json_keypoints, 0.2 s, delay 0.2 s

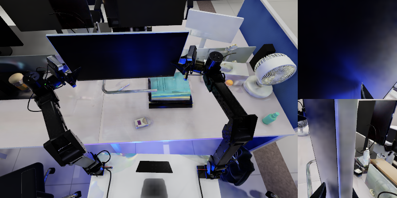R 443 -83 381, 28 96 2, 95 -28 12, 20. L 394 383 390, 80 -60 1, -60 -79 -13, 47. Camera -129 20 957, 52 2 -85, 3 -100 -1
{"right": {"points": [409.5, -198.6, 378.8, 423.6, -77.7, 379.0, 462.1, -89.0, 383.9]}, "left": {"points": [298.1, 455.0, 389.6, 373.8, 356.1, 385.8, 413.9, 409.3, 394.7]}}

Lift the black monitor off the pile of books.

{"right": {"points": [395.2, -145.0, 392.6, 424.0, -28.5, 402.2, 442.6, -35.1, 405.7]}, "left": {"points": [286.7, 505.3, 380.0, 377.4, 426.1, 376.5, 389.8, 442.9, 379.4]}}
